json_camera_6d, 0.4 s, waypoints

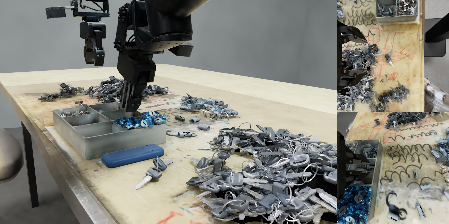R -93 -18 717, -22 82 52, 49 56 -67, 15. L -229 -152 943, 0 97 24, -55 -20 81, 68. Camera 226, 1 -97 -25
{"right": {"position": [-0.093, -0.018, 0.717], "rotation": [0.841, -0.113, 0.529, 0.494, 0.558, -0.667], "gripper": 0.015}, "left": {"position": [-0.229, -0.152, 0.943], "rotation": [-0.836, 0.133, -0.532, -0.548, -0.203, 0.811], "gripper": 0.068}}

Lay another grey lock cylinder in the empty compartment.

{"right": {"position": [-0.023, -0.025, 0.691], "rotation": [0.896, -0.075, 0.437, 0.426, 0.420, -0.801], "gripper": 0.021}, "left": {"position": [-0.229, -0.152, 0.943], "rotation": [-0.836, 0.133, -0.532, -0.549, -0.203, 0.811], "gripper": 0.070}}
